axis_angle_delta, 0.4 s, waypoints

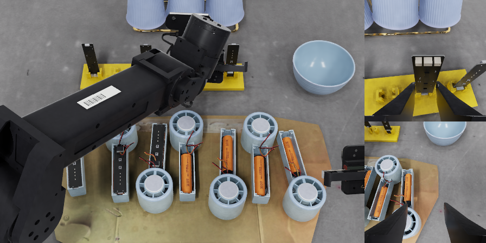R 299 -243 167, 70 12 -70, 10 -99 -7, 39. L 551 -30 78, 76 -15 -63, -13 -99 7, 20. Camera 2 -1 700, 55 1 -83, 1 -100 0

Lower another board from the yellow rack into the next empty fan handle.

right position: 0.9 5.7 0.6; rotation: 0.49 -0.16 0.86 25.3; gripper: 3.9
left position: -6.8 0.0 2.6; rotation: -0.51 -0.12 -0.85 27.5; gripper: 0.8
